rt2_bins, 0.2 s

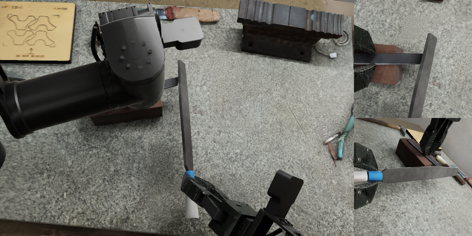R 286 -42 80, 59 58 -56, 1 -71 -71, 19. L 477 83 79, 1 0 -100, -95 -32 -1, 21. Camera 143 1 855, 33 -1 -94, 7 -100 3

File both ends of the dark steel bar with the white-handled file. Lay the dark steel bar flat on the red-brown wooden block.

0 134 129 128 127 130 130 255 127 128 126 128 129 128 255
